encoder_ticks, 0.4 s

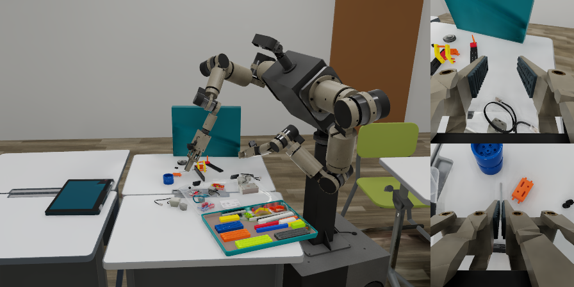R joints -116 -105 -57 70 -69 35 75, 500 -132 50, 47 2 -88, 5 -100 0, 3. L joints -121 -105 154 -118 -14 71 30, 244 -61 106, 4 -89 -46, -100 -4 -1, 38. Camera 993 1618 833, -32 -88 -34, -94 34 0
727,850,1399,2850,1263,2451,2899,3,671,853,3797,706,1888,2858,2384,38

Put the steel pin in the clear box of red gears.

725,870,1431,2863,1229,2455,2871,0,671,853,3797,706,1888,2858,2384,39
